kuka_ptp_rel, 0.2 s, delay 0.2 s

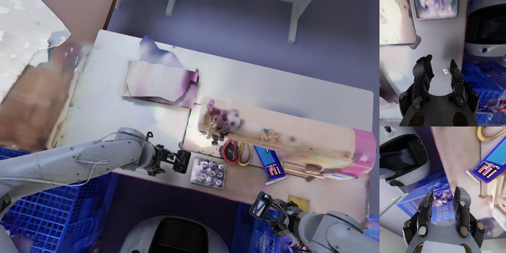R joints -125 32 112 -133 -5 -6 45, 279 -218 132, 7 20 -98, 94 -35 -1, 49. L joints 0 -39 21 -103 34 -31 -35, 358 155 55, 2 -35 -94, -100 3 -3, 40. Camera 297 90 916, 24 1 -97, 22 -97 5

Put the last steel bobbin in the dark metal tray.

R: GRIP(50.3)
L: PTP_REL {A1 1.78, A2 1.40, A3 -1.20, A4 0.29, A5 2.04, A6 -1.14, A7 0.88}
L: GRIP(41.6)
